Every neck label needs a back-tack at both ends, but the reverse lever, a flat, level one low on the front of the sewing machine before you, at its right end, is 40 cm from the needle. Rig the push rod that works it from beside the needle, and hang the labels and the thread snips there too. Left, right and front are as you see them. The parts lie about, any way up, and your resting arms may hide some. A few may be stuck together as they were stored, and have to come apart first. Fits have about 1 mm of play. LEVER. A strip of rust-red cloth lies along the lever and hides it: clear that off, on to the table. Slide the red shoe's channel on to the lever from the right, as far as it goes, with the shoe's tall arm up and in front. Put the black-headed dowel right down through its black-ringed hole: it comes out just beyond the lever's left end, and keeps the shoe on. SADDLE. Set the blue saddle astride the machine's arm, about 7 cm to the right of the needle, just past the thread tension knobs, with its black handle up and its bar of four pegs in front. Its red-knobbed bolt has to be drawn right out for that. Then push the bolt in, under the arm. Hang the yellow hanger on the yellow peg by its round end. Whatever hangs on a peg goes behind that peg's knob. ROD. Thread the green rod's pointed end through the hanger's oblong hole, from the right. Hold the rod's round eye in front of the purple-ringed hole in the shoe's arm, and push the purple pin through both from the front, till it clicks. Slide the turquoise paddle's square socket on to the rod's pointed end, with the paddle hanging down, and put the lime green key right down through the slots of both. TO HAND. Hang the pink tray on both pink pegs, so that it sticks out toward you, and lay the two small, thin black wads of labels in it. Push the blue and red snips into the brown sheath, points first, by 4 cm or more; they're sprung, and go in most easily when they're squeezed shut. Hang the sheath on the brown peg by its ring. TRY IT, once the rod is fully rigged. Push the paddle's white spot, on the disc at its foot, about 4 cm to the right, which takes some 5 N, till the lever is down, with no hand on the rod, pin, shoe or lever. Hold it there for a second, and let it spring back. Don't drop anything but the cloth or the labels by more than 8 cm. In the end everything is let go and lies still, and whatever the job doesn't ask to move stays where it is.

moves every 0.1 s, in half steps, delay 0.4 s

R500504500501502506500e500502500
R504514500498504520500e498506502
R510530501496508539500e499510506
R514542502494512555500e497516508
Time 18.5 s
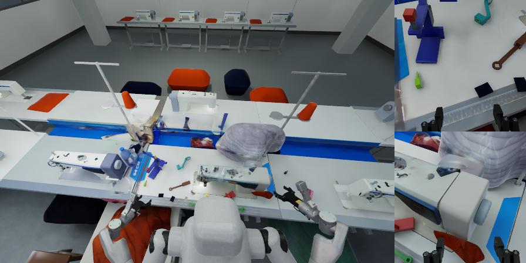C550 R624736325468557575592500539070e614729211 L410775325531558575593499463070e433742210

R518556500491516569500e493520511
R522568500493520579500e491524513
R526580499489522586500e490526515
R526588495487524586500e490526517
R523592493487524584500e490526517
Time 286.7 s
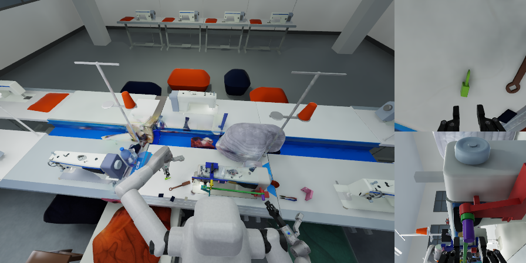C550 R610758313460499591500600502026e600718196 L436785371487599492556501417025e413693313

L517526494481528524500e575482556
L510520501482534534500e595474562
L497506510486530536500e594474552
L493496511491520525500e568482531
L493494509497508510500e529490511
L496496502
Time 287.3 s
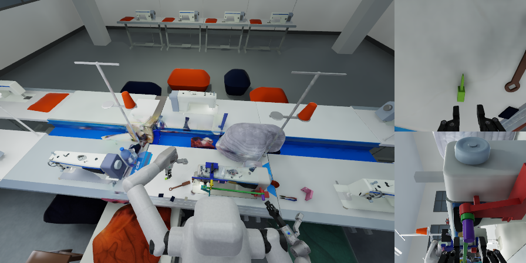C550 R610758313460499591500600502026e600718196 L439789370474595486544499410025e420691319

hold
hold
hold
hold
L496512498500500500505
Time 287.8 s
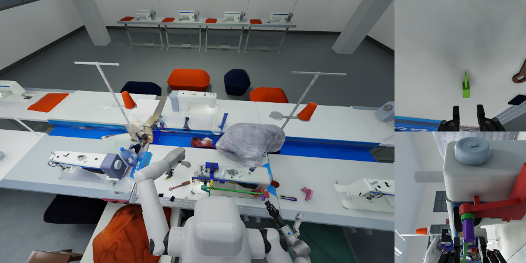C550 R610758313460499591500600502026e600718196 L438789372459590485534500406025e432687325

L492522497500500498505
L489528493
L489528493
L493522495
L493522495
L491524495500498498500
L491524493
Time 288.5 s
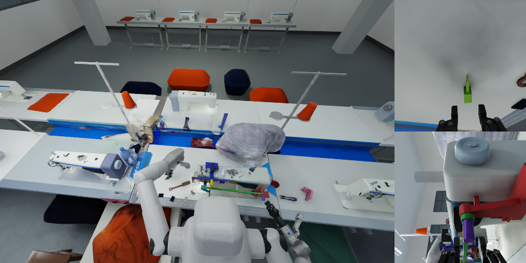C550 R610758313460499591500600502026e600718196 L436794371459590485534500406029e431690325

L491524495
L491524495
L493520495
L498510496500500498471
L500504498500500498471
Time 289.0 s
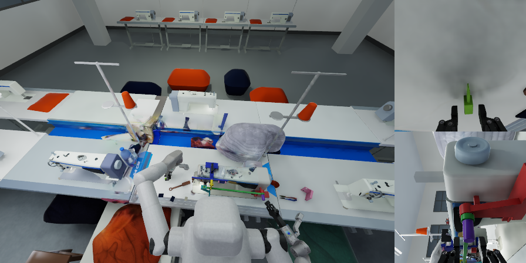C550 R610758313460499591500600502026e600718196 L433798371460590485534500406029e430693325

L502500500500500500483
L502500500500500500489
L502500500500500500489
L500500500500500500489
L500478500
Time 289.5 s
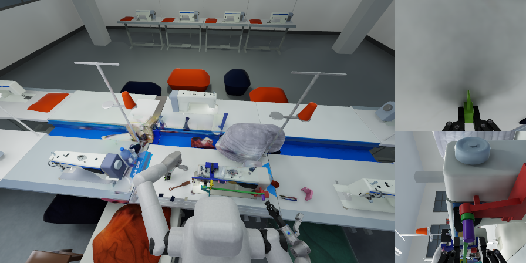C550 R610758313460499591500600502026e600718196 L432801370460591485534499406011e429694325

L502456500
L498442502
L496442502
L496466502
L498488502
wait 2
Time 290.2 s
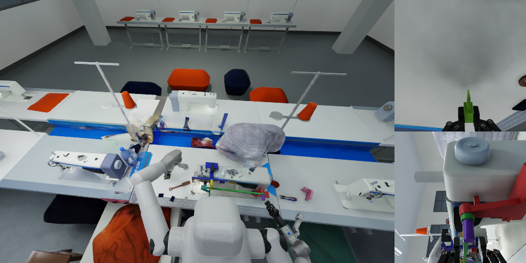C550 R610758313460499591500600502026e600718196 L433793369461591485534499406011e428690324

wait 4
L496500504e500502500
L491504513504504502490e498504500
L485510526509510505490e494510499
L480514536513514507490e490516497
L477518547519518506490e487520495
L472516557523522510490e483522492
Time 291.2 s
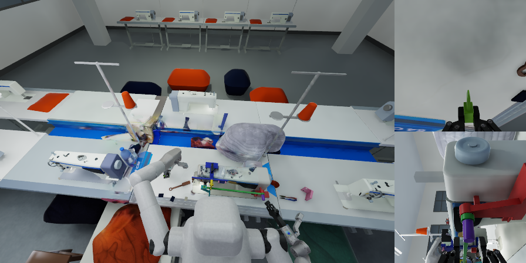C550 R610758313460499591500600502026e600718196 L431790371459590487533501406011e427688323

L473514567525526511490e481528492
L478510577529530511490e479532490
L479504585534532512490e476532486
L485494588538534512490e476534484
L496484591540538514490e474536481
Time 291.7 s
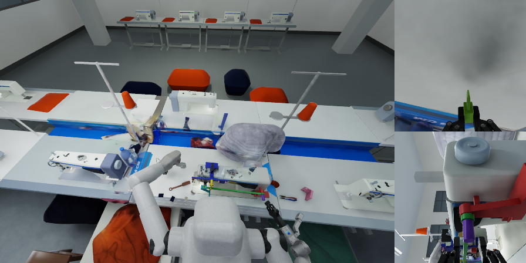C550 R610758313460499591500600502026e600718196 L424792384451587509517519403011e425692322

L504472590542540514490e474538479
L515460585544542513490e471538475
L525446578546544515490e471538473
L539436564548546515490e473538471
L550428549548546515490e472536467
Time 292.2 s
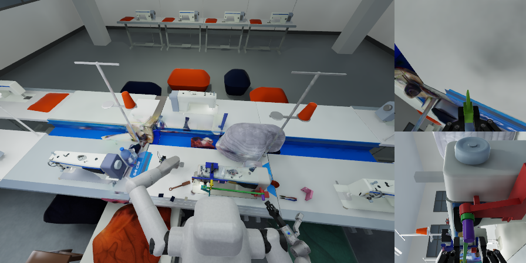C550 R610758313460499591500600502026e600718196 L421787412452565559476556420011e418701317

L560420530548548517490e472536465
L571416508548550519490e472532463
L579418485548550519490e474528461
L585422465546552519490e474526461
L588430442543554522490e473522459
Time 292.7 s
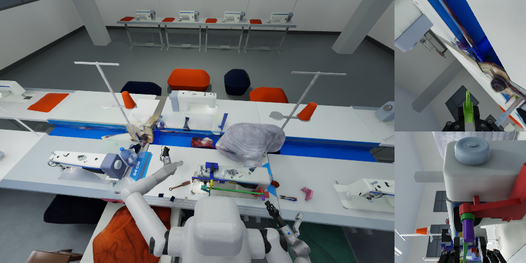C550 R610758313460499591500600502026e600718196 L431768429477525594442574466011e411709311

L588440420541554522490e473518457
L586454404539554522490e475516458
L582470388535554522490e478512460
L575484379531552523490e480510460
L567498372529550523490e482508462
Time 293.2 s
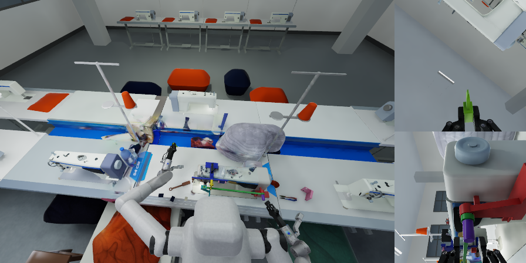C550 R610758313460499591500600502026e600718196 L458743418533478592428558539011e404715300

L554512367525550523490e482504464
L542524369521548524490e484502466
L531530376519544522490e487500469
L521534383514540521490e487498473
L512536392510538521490e489496475
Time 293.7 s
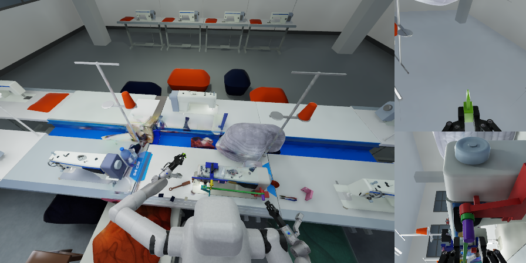C550 R610758313460499591500600502026e600718196 L477739388574467559448527581011e399718291

L504534405508532519490e489496477
L500530422508526515490e492498483
L497526436505522511490e495498487
L495518456503516508490e497500492
L497510476500508504490e497500494
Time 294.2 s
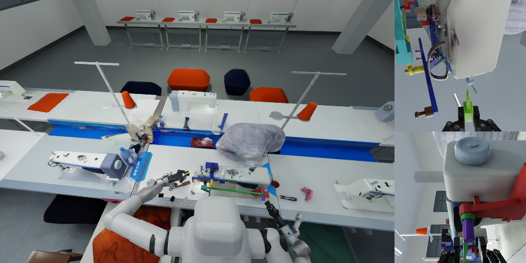C550 R610758313460499591500600502026e600718196 L484747357596479520481506598011e396717284

L499504492e500500498
hold
hold
hold
hold
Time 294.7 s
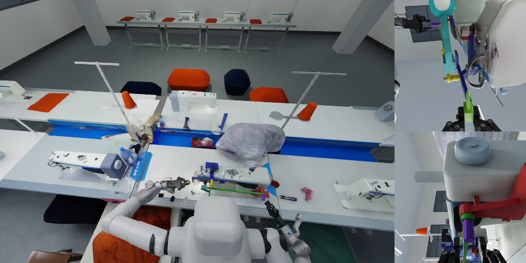C550 R610758313460499591500600502026e600718196 L484752344599487505495501600011e395717282

L541484486499510494490e507508513
L614450455500526484490e522522538
L631436444504530481490e527526545
L571460464503518490490e515514527
L515490492
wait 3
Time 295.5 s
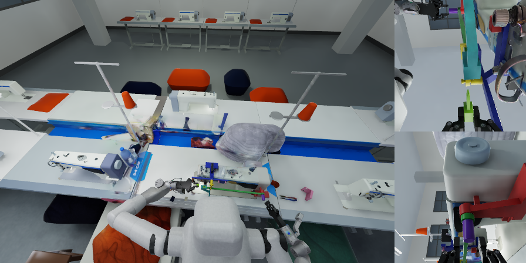C550 R610758313460499591500600502026e600718196 L502744336597478489511500599011e398720287

L504500502
L508500503500496502490
L510498501
L508498499500496502490
L508498501
L506498499500496502490
L508498499
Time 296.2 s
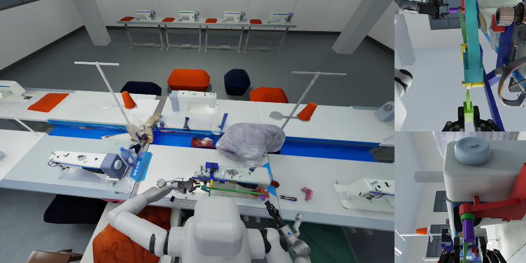C550 R610758313460499591500600502026e600718196 L504744336597479491509500600011e398720287

L508498499498498502490
L508498501
L508498499
L508500501500498500490
L510500499
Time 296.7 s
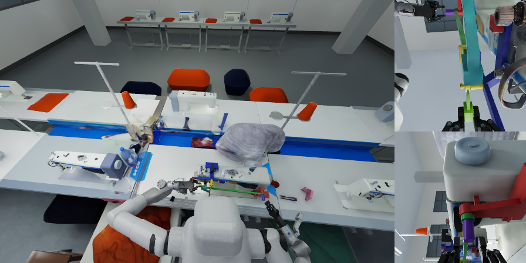C550 R610758313460499591500600502026e600718196 L505744337598481494506500600011e398719287

L510500499
L506500499
L506500499
L508500499
L510500501
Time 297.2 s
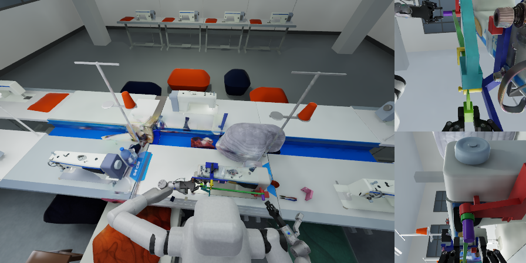C550 R610758313460499591500600502026e600718196 L508743337598481496505501600011e398719287

L510500501
L510500501
L508500501
L508500501
L508500501
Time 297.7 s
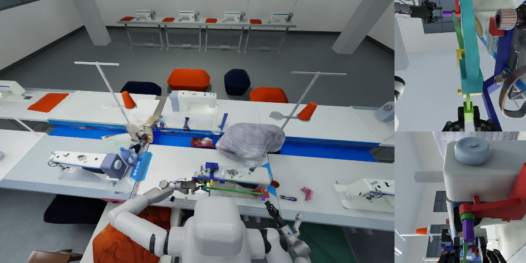C550 R610758313460499591500600502026e600718196 L509743337598481496505501600011e398720288

L510500501
L510502501
L510500499
L508500501
L504500500
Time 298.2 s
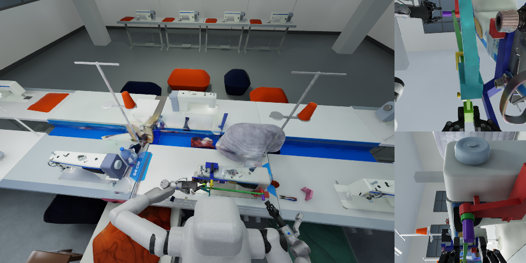C550 R610758313460499591500600502026e600718196 L511744338598481496505501600011e399721289

hold
hold
hold
L500504500
L500506500
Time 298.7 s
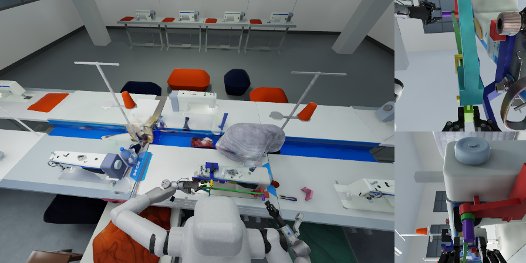C550 R610758313460499591500600502026e600718196 L513744338598481496505501600011e400721290

L500508500500498500490
L500510500
L500510500
L500508500
L500508498
L500510498
L500510498
L500508498
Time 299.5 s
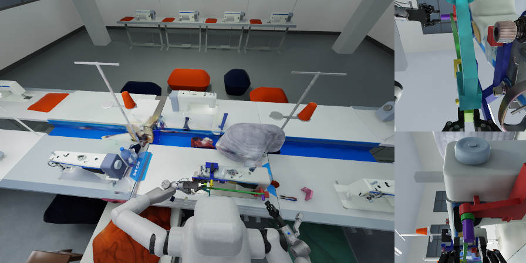C550 R610758313460499591500600502026e600718196 L513746338598481497504501600011e400722290

L500508498
L500508498
L500510498
L500510498
L500510498
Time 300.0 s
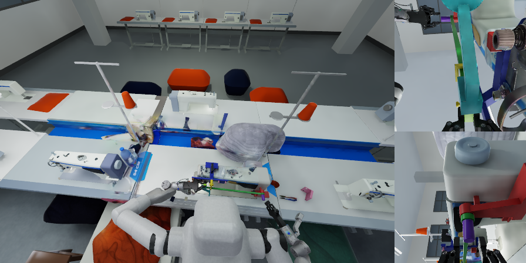C550 R610758313460499591500600502026e600718196 L512748338598481497504501600011e401723290

L500508498
L500508498
L500508498
L500506498
hold
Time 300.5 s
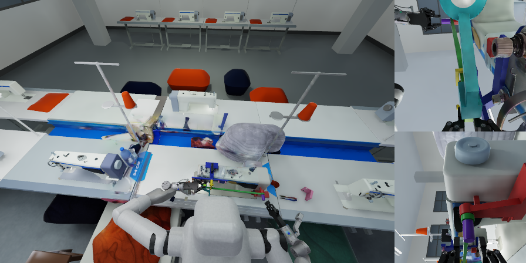C550 R610758313460499591500600502026e600718196 L512750338598481497504501600012e401724290

hold
hold
hold
hold
hold
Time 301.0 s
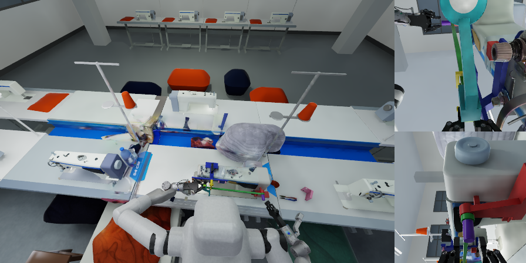C550 R610758313460499591500600502026e600718196 L512751338598481496504501600012e401724290

L500500500500500500514
L500500500500500500508
L500500500500500500505
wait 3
L492500501
L484500500
L480500502
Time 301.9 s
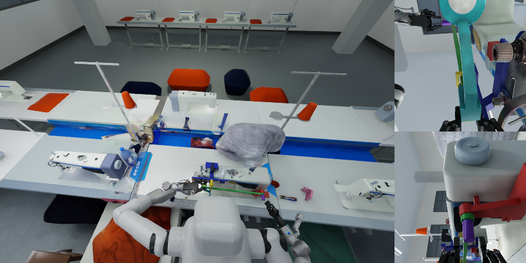C550 R610758313460499591500600502026e600718196 L512751338598481496504501600019e401724290

L482500504
L484500504
L484498504
L484498504
L486498504
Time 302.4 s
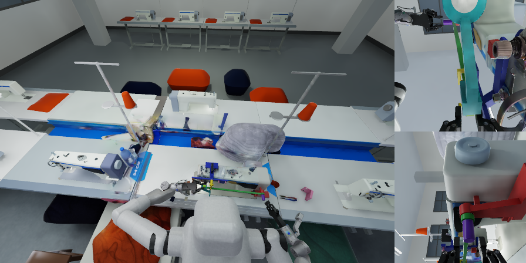C550 R610758313460499591500600502026e600718196 L510751337598481496504501600019e401724289

L488498503
L490498503
L490498503
L490498503
L488498503
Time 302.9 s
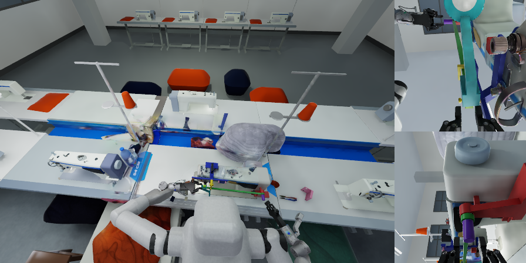C550 R610758313460499591500600502026e600718196 L506751337598481496504501600019e400723288

L488498503
L490498503
L490498503
L490498503
L488498503
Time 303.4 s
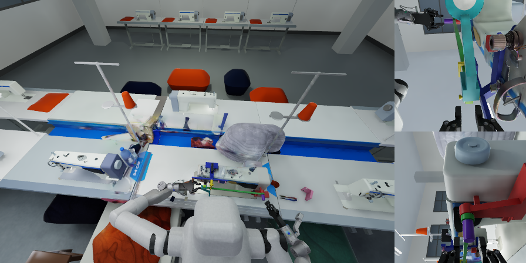C550 R610758313460499591500600502026e600718196 L504751337598481496504501600019e399722287

L490498503
L494498503
L496498502
L496498502
L498496502
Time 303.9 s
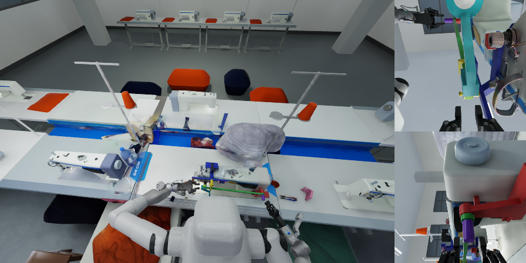C550 R610758313460499591500600502026e600718196 L502751337598481496504501600019e399721287

L498498504
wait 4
R509500505502500496500e500506502
R534498514504502483500e501522510
R569490525511506469500e502542520
R604480535515512456500e501560532
R635470540519518450500e503574546
R657458535520526445500e504580558
